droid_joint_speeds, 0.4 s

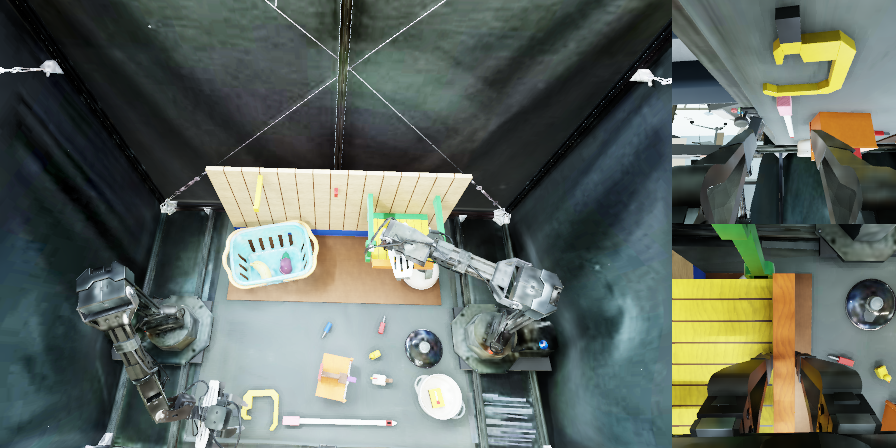R joints -27 4 2 -8 102 153, 167 -197 205, -1 -34 -94, -100 -1 1, 20. L joints -70 -7 51 -111 -47 64, -230 230 91, -7 -74 -66, 100 -9 0, 44. Camera -216 12 1228, 44 -1 -90, 2 -100 2

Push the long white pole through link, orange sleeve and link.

[-0.03, 0.02, -0.01, -0.01, -0.02, -0.03, 1.00, 0.00, 0.00, 0.00, 0.00, 0.00, 0.00, 0.31]
